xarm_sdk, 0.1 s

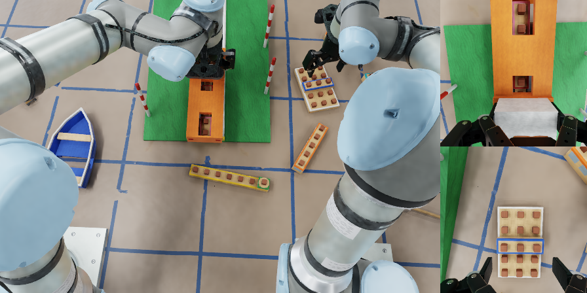R 592 -329 91, 0 0 -100, 26 -97 0, 87. L 528 8 154, 15 1 -99, -2 100 1, 77. Camera -4 -44 900, 39 1 -92, 5 -100 1
right.set_servo_cartesian([592.1, -329.4, 90.6, -180.0, -0.2, 15.1])
right.set_gripper_position(843)
left.set_servo_cartesian([528.0, 7.9, 154.5, 179.5, 8.6, -179.2])
left.set_gripper_position(750)

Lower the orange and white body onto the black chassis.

right.set_servo_cartesian([592.2, -329.4, 90.5, -180.0, -0.2, 15.1])
right.set_gripper_position(847)
left.set_servo_cartesian([530.0, 7.8, 151.6, 179.6, 8.7, -179.1])
left.set_gripper_position(363)
